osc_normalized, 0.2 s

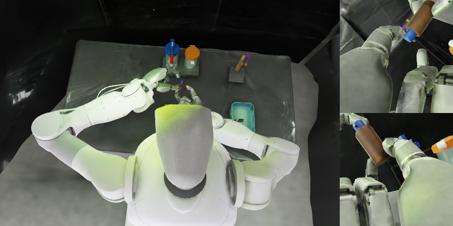R 420 -9 202, 71 25 66, 14 -97 22, 20, tips -45 -80 197, -44 -109 197, -25 -78 96, -5 -81 91, 14 -87 82. L 424 20 252, 5 -79 -61, 98 15 -12, 35, tips -48 73 197, -47 116 197, -26 76 99, -5 79 94, 13 84 83. Camera -35 50 1285, 29 0 -96, 4 -100 1

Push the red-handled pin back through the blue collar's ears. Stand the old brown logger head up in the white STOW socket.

[0.000, 0.000, 0.000, 0.000, 0.000, 0.000, 1.00, 0.000, 0.000, 0.000, 0.000, 0.000, 0.000, 0.000, 0.000, 0.000, 0.000, 0.000, 0.000, 0.000, 0.000, 0.000, -0.003, -0.082, -0.059, 0.014, 0.004, 0.039, 0.22, 0.000, 0.000, 0.000, 0.000, 0.000, 0.000, 0.000, 0.000, 0.000, 0.000, 0.000, 0.000, 0.000, 0.000, 0.000]
